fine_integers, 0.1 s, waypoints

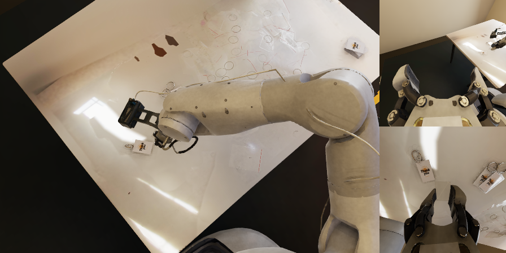R 478 -104 53, 25 15 -96, 50 -87 0, 29. L 357 446 318, 89 -37 -26, -39 -92 0, 126. Camera 191 10 1061, 24 -18 -95, -59 -81 0
47817,-10394,5290,-29292,-7785,-4395,2932,35704,44559,31781,22749,-4604,17476,12620

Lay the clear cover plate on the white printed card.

48068,-8069,5109,-28585,-9551,-4273,2214,35704,44559,31781,22749,-4604,17476,12620
